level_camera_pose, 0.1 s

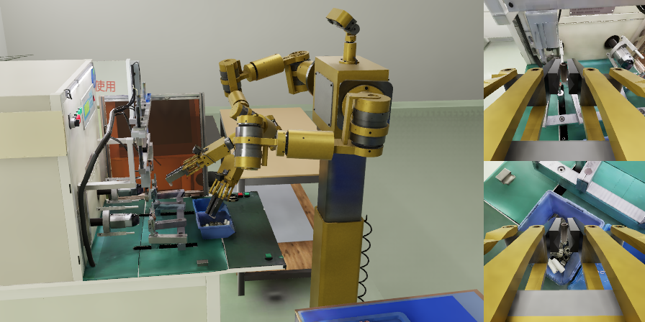R -113 832 1735, -43 82 -39, -68 0 73, 10. L -241 659 1642, -86 51 -5, -4 2 100, 10. Camera 917, 0 34 94, 100 0 0
R472708684457582461432500573010 L440665660414551495496502600010

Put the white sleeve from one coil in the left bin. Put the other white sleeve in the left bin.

R472712684457582461432499574006 L440665660414551495496502600005
